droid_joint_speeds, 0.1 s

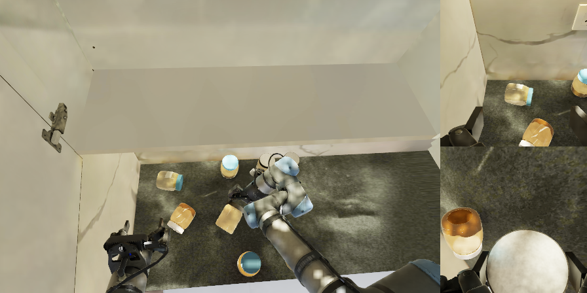R joints -72 -105 -113 -52 126 41, 480 -90 131, -19 55 -81, -44 -79 -44, 77. L joints -64 -35 -135 -45 69 14, 371 203 419, 84 1 -55, 1 -100 0, 87. Camera 194 27 1109, 51 -7 -86, -7 -100 3

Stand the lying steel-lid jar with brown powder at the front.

[0.05, -0.06, 0.50, -0.85, -0.03, -1.96, 0.35, 0.00, 0.00, 0.00, 0.00, 0.00, 0.00, 0.01]
